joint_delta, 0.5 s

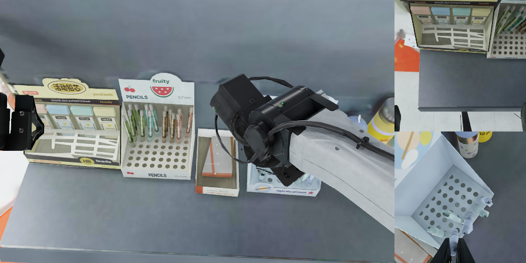R joints 35 93 79 -67 36 90, 319 -150 184, 43 -42 -80, -81 -56 -15, 8. L joints 12 76 98 -83 7 11, 276 287 324, 49 -2 -87, -1 -100 1, 98. Camera 10 16 706, 56 0 -83, 0 -100 0

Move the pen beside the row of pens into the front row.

R505516504505504506492 L500500500500500500501
